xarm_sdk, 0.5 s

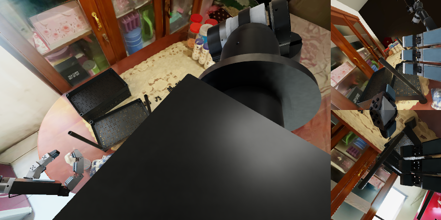R 226 -269 154, 89 -46 0, -46 -89 -2, 37, tips -111 -65 131, -107 -109 131, -81 -126 130, -58 -144 123. L 412 87 254, 57 -82 -2, -82 -57 1, 48, tips -111 64 133, -113 119 134, -88 137 135, -64 155 127. Base. Head -52 62. Camera 19 -49 876, 29 -37 -89, -79 -62 0
right.set_servo_cartesian([225.6, -269.4, 153.7, -102.9, -88.8, -104.4])
right.set_gripper_position(277)
right.move_thumb(-111.0, -64.9, 131.1)
right.move_index(-106.5, -108.9, 131.2)
right.move_middle(-81.3, -126.1, 130.3)
right.move_ring(-58.1, -144.4, 123.1)
left.set_servo_cartesian([411.9, 87.3, 253.8, 156.2, -88.9, -31.2])
left.set_gripper_position(360)
left.move_thumb(-111.2, 63.5, 132.6)
left.move_index(-113.0, 118.6, 134.3)
left.move_middle(-88.4, 137.3, 134.7)
left.move_ring(-64.1, 154.8, 126.6)
base.move(0.0, 0.0, 0.0)
head.move(-52.2, 62.0)

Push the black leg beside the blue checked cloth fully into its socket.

right.set_servo_cartesian([225.3, -269.7, 153.4, -104.8, -88.8, -102.6])
right.set_gripper_position(270)
right.move_thumb(-111.0, -65.0, 131.0)
right.move_index(-106.0, -108.2, 131.1)
right.move_middle(-80.9, -125.5, 130.2)
right.move_ring(-57.8, -143.9, 123.0)
left.set_servo_cartesian([410.1, 81.7, 253.0, 163.7, -89.5, -39.5])
left.set_gripper_position(351)
left.move_thumb(-111.0, 63.5, 132.7)
left.move_index(-113.2, 118.7, 134.4)
left.move_middle(-88.5, 137.4, 134.7)
left.move_ring(-64.3, 155.0, 126.7)
head.move(-52.1, 62.0)
